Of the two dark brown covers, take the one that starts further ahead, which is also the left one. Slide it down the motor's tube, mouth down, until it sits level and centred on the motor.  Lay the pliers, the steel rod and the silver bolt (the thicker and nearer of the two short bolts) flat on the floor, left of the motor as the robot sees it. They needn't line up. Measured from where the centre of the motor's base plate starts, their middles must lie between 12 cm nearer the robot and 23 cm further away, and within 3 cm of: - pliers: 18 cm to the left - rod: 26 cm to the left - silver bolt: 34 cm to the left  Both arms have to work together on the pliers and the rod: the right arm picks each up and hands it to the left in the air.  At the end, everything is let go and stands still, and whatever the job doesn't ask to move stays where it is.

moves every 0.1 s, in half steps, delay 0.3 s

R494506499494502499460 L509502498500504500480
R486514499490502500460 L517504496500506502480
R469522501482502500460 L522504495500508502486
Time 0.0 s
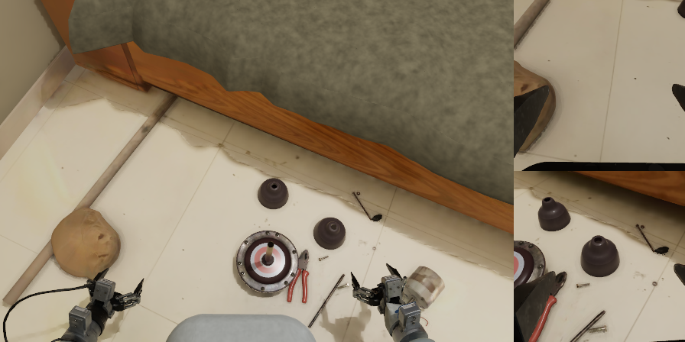C566 R585805317483557581598499522102e608715178 L421809313524559577596499471102e402721175

R461534499474504498460 L524504495500508502500
R440544503462508498469 L543508489499514504500
R426558500452510495483 L565510486499522506500
R414554507451508497495 L595514480498532508500
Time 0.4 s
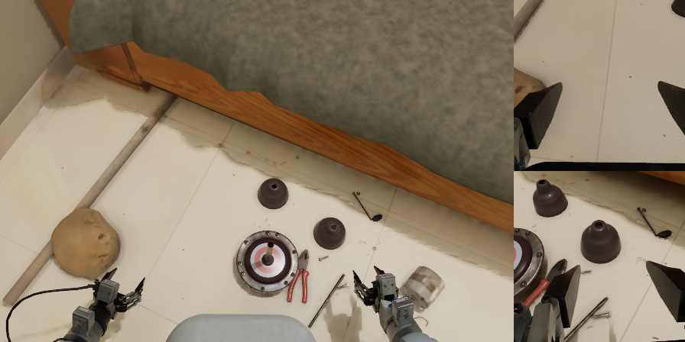C566 R583809315486564575598499520061e609717179 L423809313526559576595500468082e402721176

R414558509451510497500e588540692 L616518475498540510500
R424562508450506493500 L629522472495544511500
R427574496444504492500e544524742 L629520472495544511500
R433572499443504489500e500532728 L631516474498544510500
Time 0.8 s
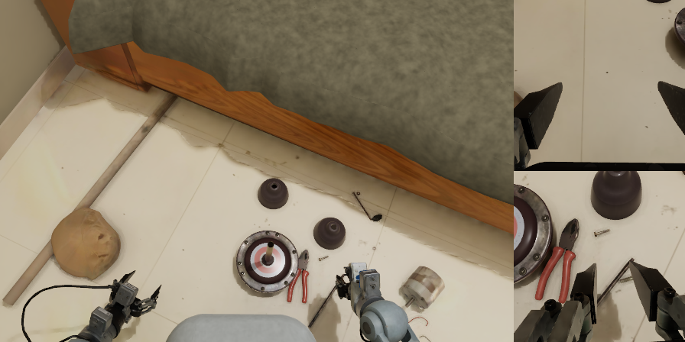C566 R569823314493588546600503509031e611732199 L438813309536562570587506450082e397721179

R441568507447506488500e461538700 L629518472498542510500
R461544520469504493500 L629518472496542509500
R484526515483502494500 L631518472496544509500
R491520502488502497500e489498551 L620514478498540508500
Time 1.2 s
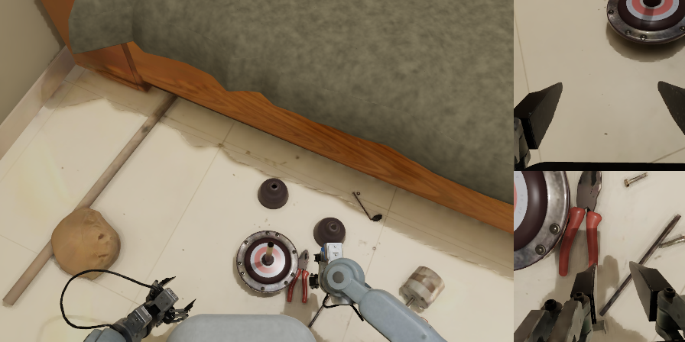C566 R555836310497599512600503502031e619737237 L460817303548568556569511428082e391725187

R487516501490502498500e493492548 L607514479498536508500
R498508502495500497500 L571510487499524506500
R499502504 L540502497500512502500
Re513478525 L519504496500506502500
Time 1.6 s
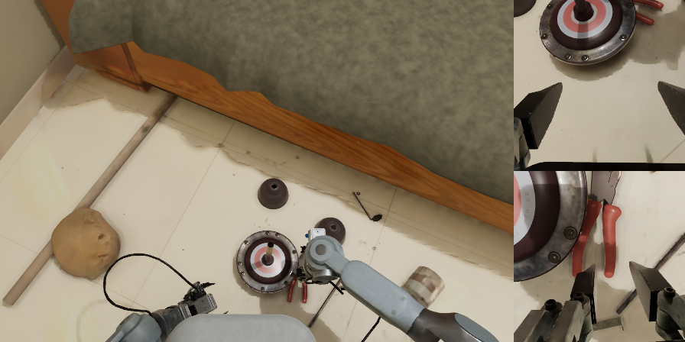C566 R548843312500600494600500499031e613741256 L487822296557574536540513409082e391736202

Re515470532 L519502496500506500500
R507500504 L519504496500506500500
R504500501 L517504498500506502500
Re507484514 L511502496
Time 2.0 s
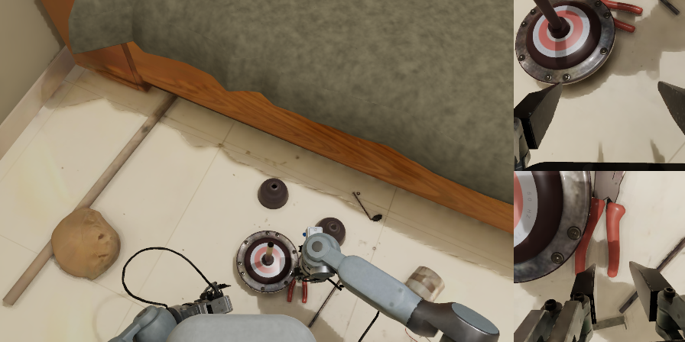C566 R547844312501600492600499499031e613739261 L495823295558576530531513406082e392741208

Re507484514 L506498501e509506496
R506500501 Le508504492
hold
hold
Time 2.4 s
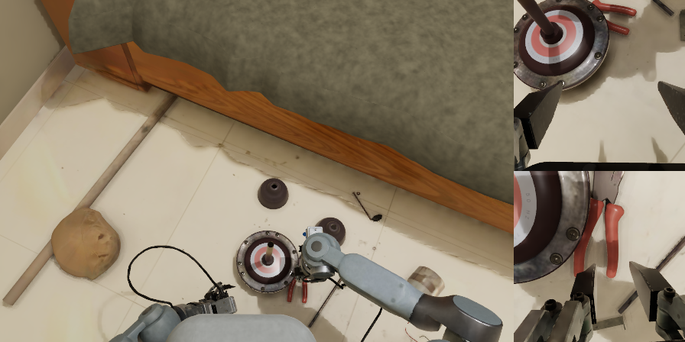C566 R547844312501600493600499499031e614736264 L497824294558576528528513405082e393743210

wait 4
R500516498
R501534496
R502558492
R501574488498502500500e483508521
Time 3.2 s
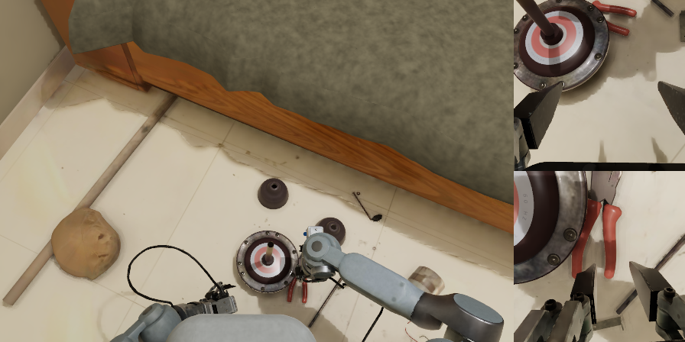C566 R548844312501600493600499499031e615736265 L498824295558576528528513405082e394743209

R503566488e486500528
R509548498
R503530503
R500520500
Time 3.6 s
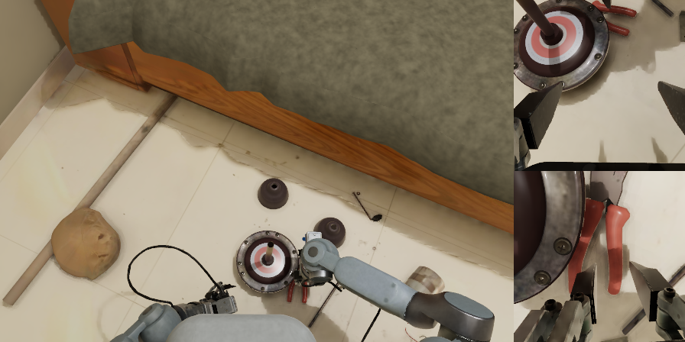C566 R548856311500600492600499498031e612737267 L498824295558576528528513405082e394743209

R498510498500500500492e499488522
R499506496500500500492e502482527
R504500501500498498471
R502500500500498498475
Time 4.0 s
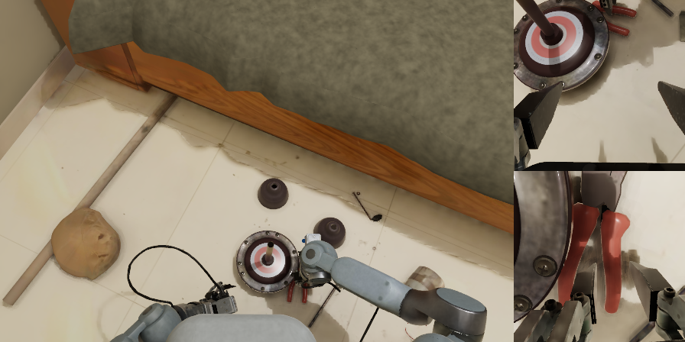C566 R549861312501600493600499498031e610738269 L498824295558576528528513405082e394743209

R500500500500500500485
R500500500500500500485e500494508
R500500500500500500485e500494508
hold
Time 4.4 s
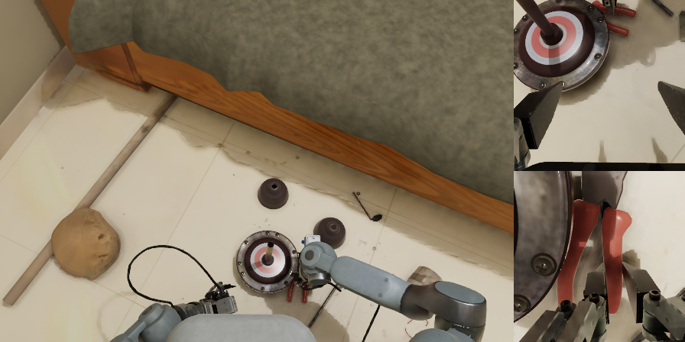C566 R548862311501600493600499498016e610736272 L498824295558576528528513405082e394743209

hold
hold
R507488495
R516474491
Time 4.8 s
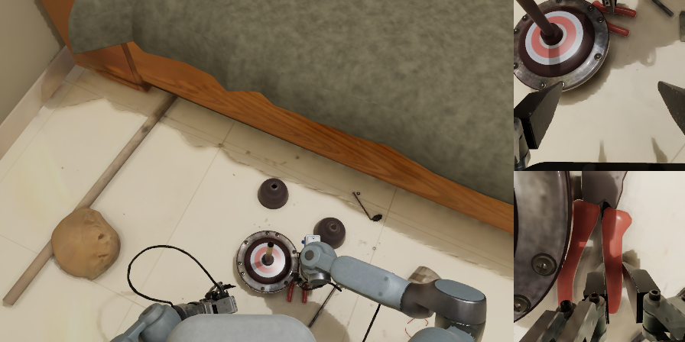C566 R548862311501600493600498498016e611735273 L498824295558576528528513405082e394743209

R523468491
R523470491
R513452495e528460504
R502434500e529456509
R477420503503512503490
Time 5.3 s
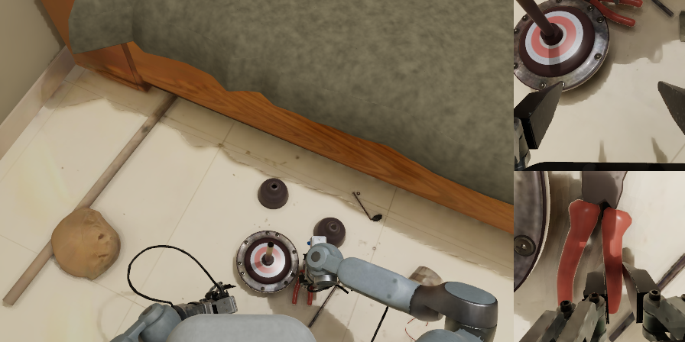C566 R553858309502600492600498498016e615731271 L498824295558576528528513405082e394743209

R456416494503528505490
R435442488502540509490
R425470485504550511490
R426488475500552510490
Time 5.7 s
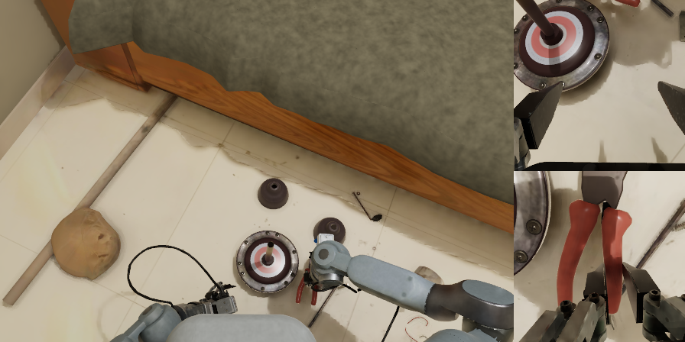C566 R554847308502600492600498493016e620725271 L498824295558576528528513405082e394743209

R422490472500552510490
R423488479502552511490
R424488475502552511490e478548462
R422488474502552511490e472554459
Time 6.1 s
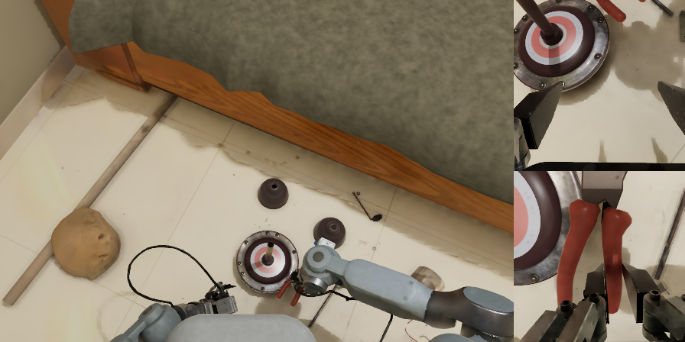C566 R540839304493600495588504453016e619728267 L498824295558576528528513405082e394743209

R420490472500552510490
R431490478500544510490
R442490483500536510490
R462492487501524506490e476536460
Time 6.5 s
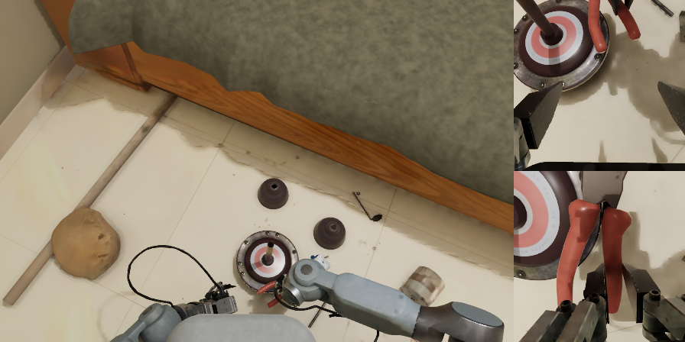C566 R528838301487599501566509426016e616736262 L498824295558576528528513405082e394743209

R473494492501512504490e478532460
R485496495500506502490
R492496498
R493496503
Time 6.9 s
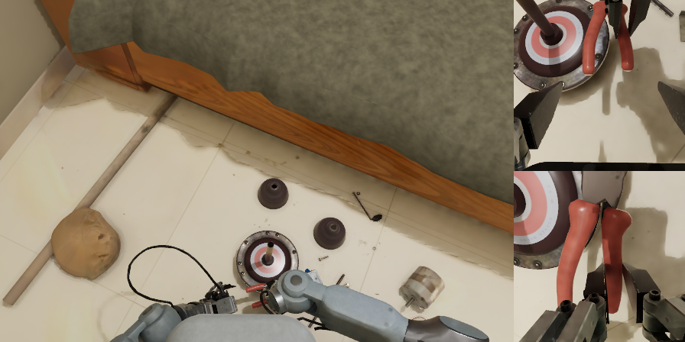C566 R518836297483598505543512411016e610744255 L498824295558576528528513405082e394743209

R493496503
R493496503
R495496503
R495496503
R496496501
R496498499
hold
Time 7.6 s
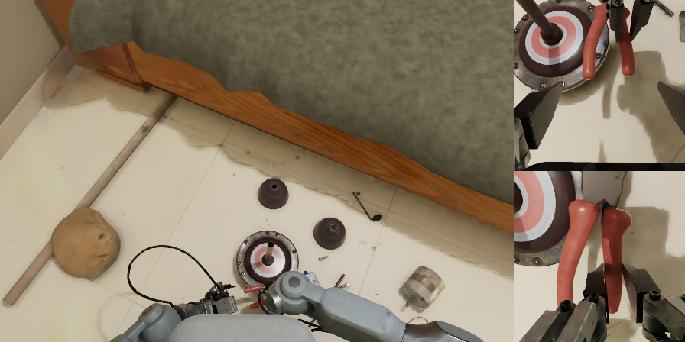C566 R517836297483598505541512410016e609746253 L498824295558576528528513405082e394743209

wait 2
L509512504
L519524506500500498500
L532538513
L537550519
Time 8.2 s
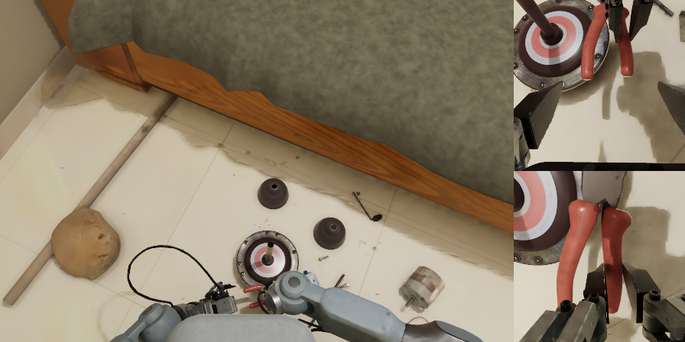C566 R516836297483598506541512410016e609746253 L498824295558576528528513405082e394743209

L531540517
L518530512
L506516508500500500487
L503508505500500500487
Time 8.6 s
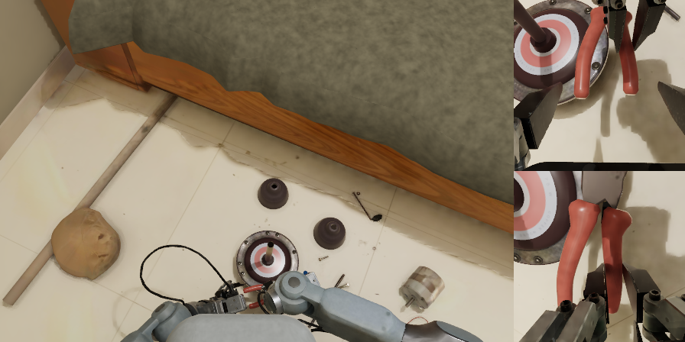C566 R516836297483598505541512410016e609746253 L505831297559576528528513405082e401749211

L499504504500500500460e510504494
L502500502500500500460e510504494
L500502498498500500460
L500502498498500500460
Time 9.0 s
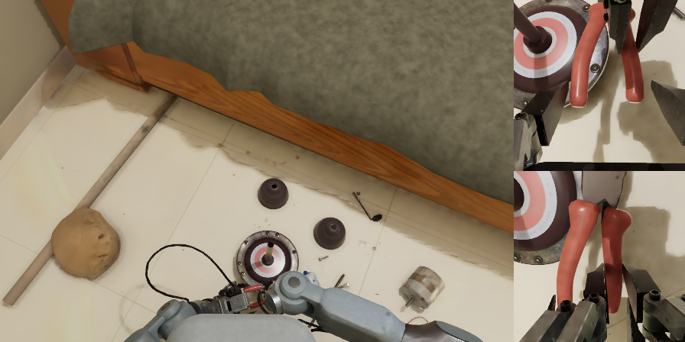C566 R516836297483598505541512410016e609746253 L506834298559576528528513405067e403751213

L500502498500500500460
hold
R500500500500500500515
R500500500500500502514
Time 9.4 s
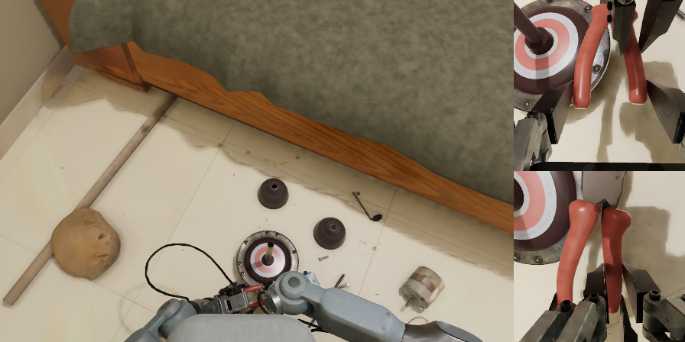C566 R516836297483598505541512410016e609746253 L506834298559576528528513405063e404752212

R500500500500500500512
R505502497
R505504495
R503502497
R503502497
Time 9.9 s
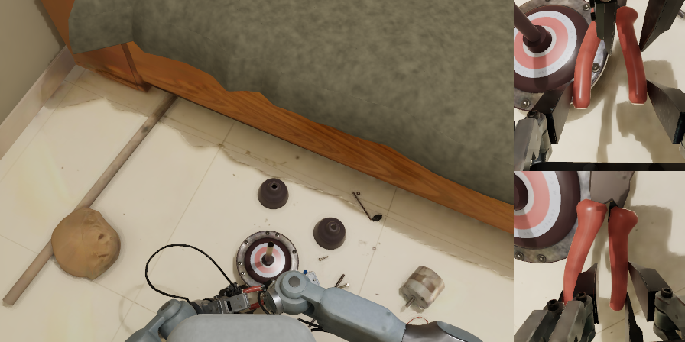C566 R516836298482598506541513410029e609746253 L506834298559576528528513405063e404752212

R508480494
R514458493
R556470504496488499500e537470480 L480496498498492498490
R593490513494476499500e555452475 L458496495499484496490
R626522516491474496500 L412502489497470495490
R629540519489470495500 L382502486495458495490
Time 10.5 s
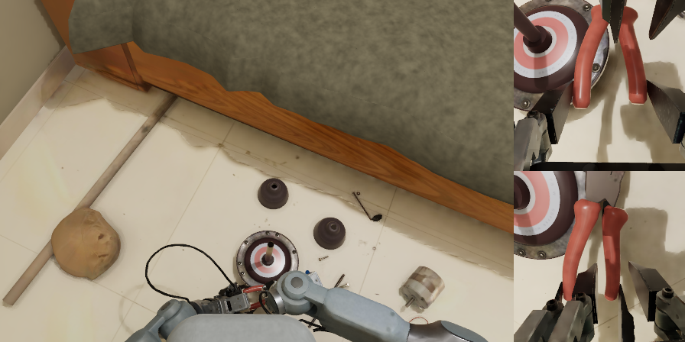C566 R517832296482598505541512410029e610744253 L506834298559576528528513405063e404752212

R637548527491470494500 L370514502495450495490
R637548527491470494500 L377518520495448493490
R629544521489474493500 L399536555495448493490
R617540518491476494500e508488502 L422552583495448493490
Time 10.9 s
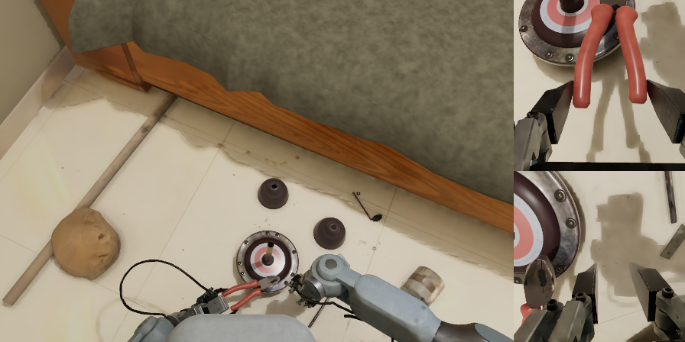C566 R536833298482598495560507421029e621734250 L492833297556573539548510413063e401744200

R584528511493484496500e503498497 L450560604497454493490
R554520504495492497500 L462568613499458496490
R533514499497494497500 L477580583499472496490
R526510502 L485590550498484498490
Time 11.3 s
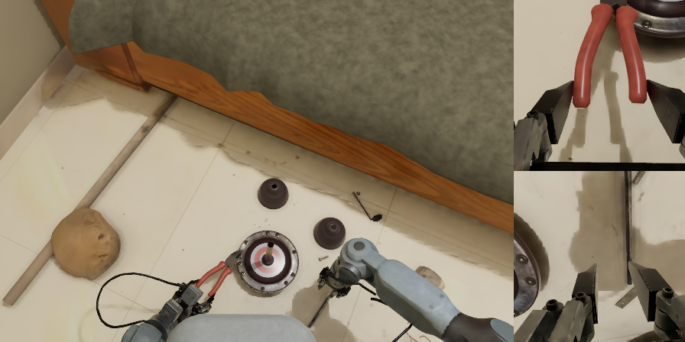C566 R562842303486598485578502437029e625728251 L471841310541571557580503440063e411745192

R516506502 L488578518496492499490
R513502499 L497552503e493512531
R509502498 L498524500e486504517
R509502498 L496510499
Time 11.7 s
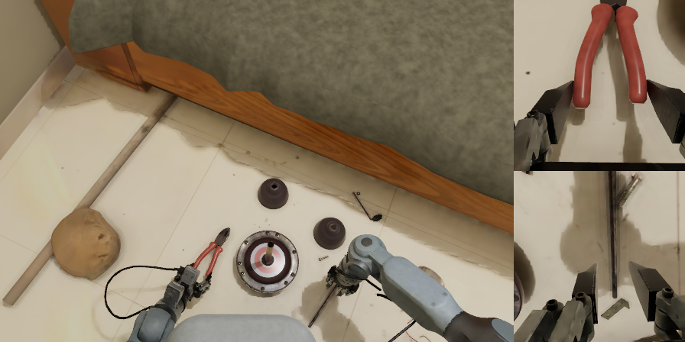C566 R567844304487598483580500440029e625728251 L467856325532570564589500455063e423756201

R507502497
R507502497
R507502497
R507502497
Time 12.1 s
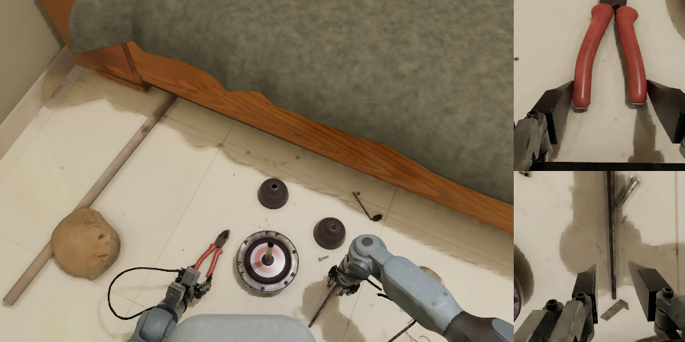C566 R567844304488598483580500440029e625728251 L467861325532571563590499456063e422757204

R507502497
R507502497
R506500499
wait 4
R499526496 L500500500500500500517
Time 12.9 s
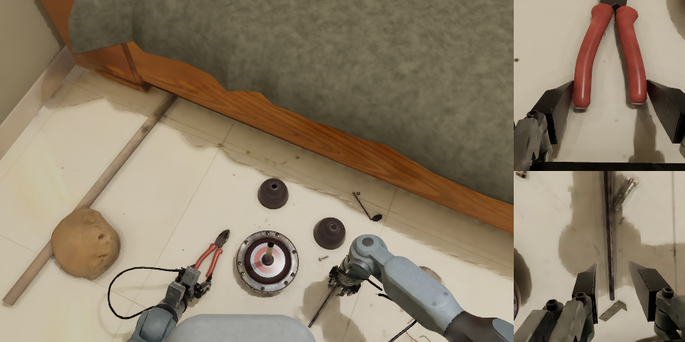C566 R568844304488598483580499440029e625727251 L467861325532571563590499456063e422757204

R497554493 L500500500500500500517
R494576488 L500500500500500500515
R497584487 L498502498500500502505
R500560490 L498502498e482496506
R500536492 L501504496e480496508
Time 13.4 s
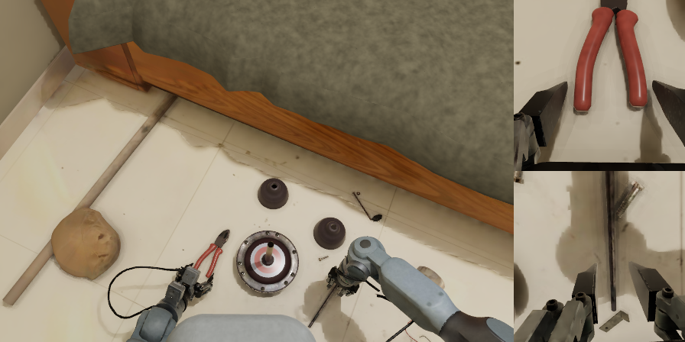C566 R568851304488598484580500440029e623730252 L467860325532570564590499456076e422757205

R498516498498500500486 L501504494
R495506497498500502486 L503504495
R496502499500500500475 L499504496
R496502501500500500481 L501504496
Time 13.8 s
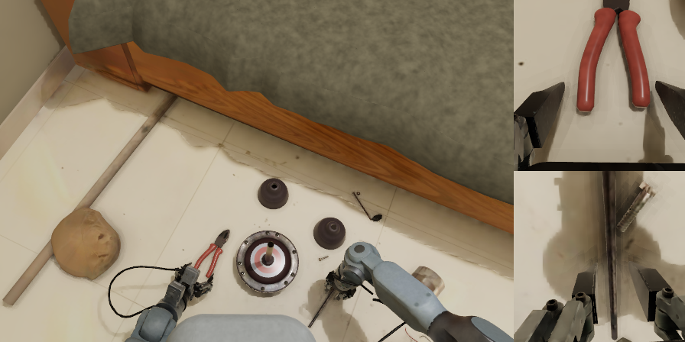C566 R568861303488598483580499440028e619735253 L467860326531570564590500456078e420757205

R496502501500500500492 L501504496
R496500501500500500492 L499504496e489498504
R496500499500500502492 L499504496e489498504
R496502499 L501504496
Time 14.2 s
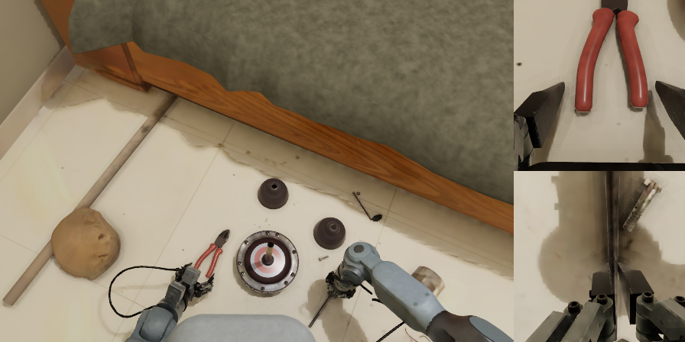C566 R569862303489598482580498440009e619736253 L467860326531570564590500456078e420757206

R496502499 L503504495
R496500499 L501504496
R496500499 L499504496
R496502499 L499504496
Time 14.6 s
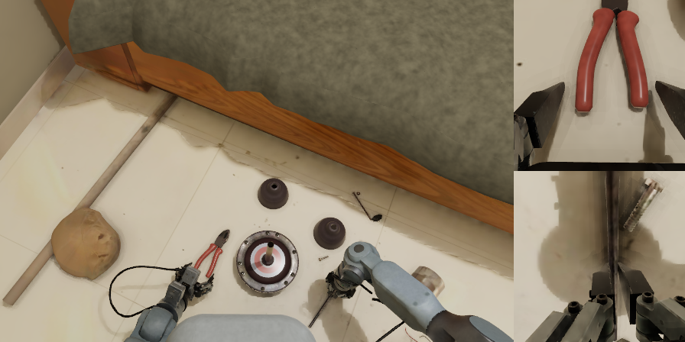C566 R568862303488598482580498440009e619736253 L467860326531570564590500456078e419757206

R496502499 L499504496
R496500499 L499502496
R496500499 L501502496
R496502499 L501502496
R496502499 L501502496
R494478499 L498480491
R490456500 L497458487
R455434498502510500492 L513428470500512500460
R421424497504520501492 L531410454500522500460
R384436488501524504492 L556414435500534500460
R375452482501528504492 L575426421500542498479
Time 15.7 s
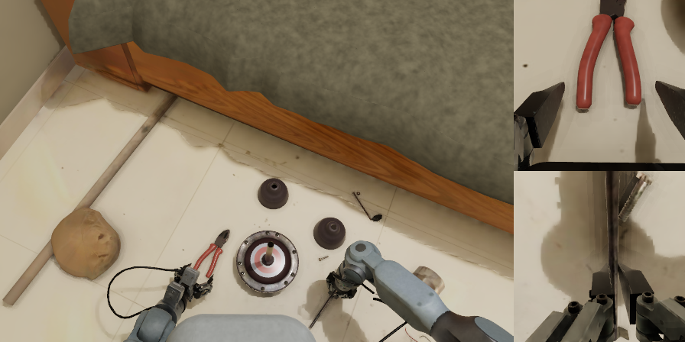C566 R568856302489598482579497438009e620734253 L467855323532571563589500454073e416754203

R365458482501530504492 L583438412500546500491
R367460478499530504492e450554493 L585444413500548500500
R371462483501528504492e445554498 L585446414498546500500
R377466483502528502492 L578450419498544500500
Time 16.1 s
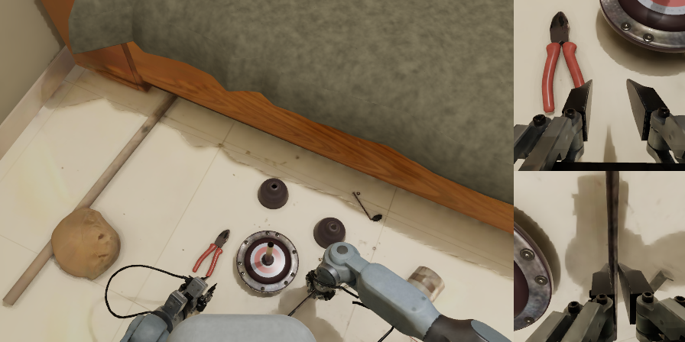C566 R550846301486598485567498426009e619736252 L476840312544571555577500437030e405746199

R407474485500520502492 L565458441500536498500
R432480485499512504492 L544470461502526500500
R465490492500508502492 L526482475500514500500
R471492491500504502492 L518488485500508500500
